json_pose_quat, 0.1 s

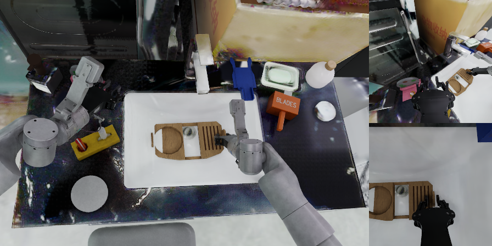R 462 -287 37, 50 2 -87, 4 -100 0, 29. L 523 70 295, 73 -46 -50, -54 -84 0, 24. Camera 161 -5 1012, 34 -14 -93, -7 -99 13
{"right": {"position": [0.462, -0.287, 0.037], "rotation": [0.005, -0.966, -0.020, -0.258], "gripper": 0.029}, "left": {"position": [0.523, 0.070, 0.295], "rotation": [0.139, 0.832, -0.245, 0.479], "gripper": 0.024}}

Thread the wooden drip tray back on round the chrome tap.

{"right": {"position": [0.463, -0.290, 0.035], "rotation": [0.004, -0.966, -0.016, -0.257], "gripper": 0.000}}
